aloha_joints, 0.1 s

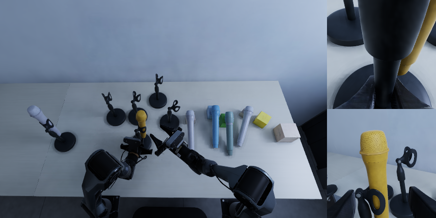R joints 52 104 -39 -1 -58 10, 304 59 219, 64 77 -2, 76 -63 -17, 62. L joints -39 115 -20 -27 -58 -2, 323 161 42, 85 -14 -51, -17 -99 0, 16. Camera 4 1 967, 48 4 -87, 2 -100 -3
[-0.673, 2.007, -0.340, -0.476, -1.014, -0.031, 0.16, 0.901, 1.807, -0.687, -0.017, -1.004, 0.168, 0.62]

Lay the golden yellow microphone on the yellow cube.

[-0.681, 2.036, -0.342, -0.468, -1.050, -0.046, 0.00, 0.914, 1.840, -0.675, -0.024, -1.070, 0.142, 0.62]
